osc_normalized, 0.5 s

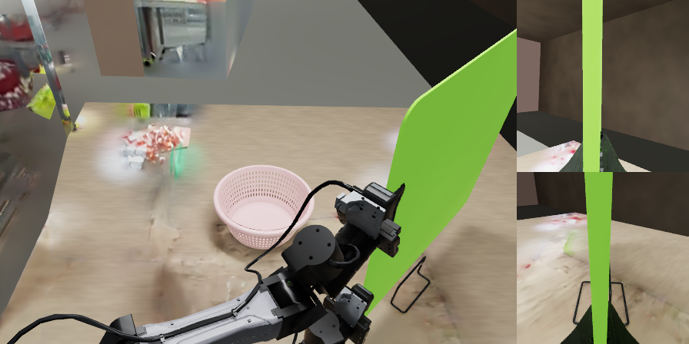R 288 -286 193, 66 -75 0, -75 -66 3, 4. L 274 -258 517, 60 -68 43, -75 -66 1, 4. Camera -156 -4 906, 77 -6 -64, -4 -100 4

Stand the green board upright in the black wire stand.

[0.016, 0.009, -0.058, 0.000, 0.000, 0.000, 1.00, 0.009, -0.001, -0.070, 0.008, 0.002, -0.004, 1.00]
